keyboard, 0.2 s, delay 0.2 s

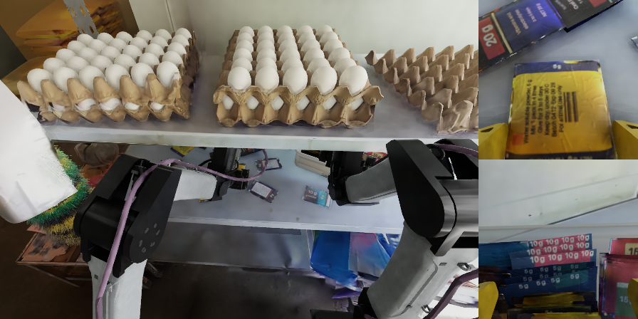R 322 501 485, 48 31 82, 87 -1 -50, 94. L -50 586 479, 15 68 71, 98 0 -21, 73. Camera 598, -3 73 68, 100 4 0

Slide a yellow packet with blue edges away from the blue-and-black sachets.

L> d2 s35 x4
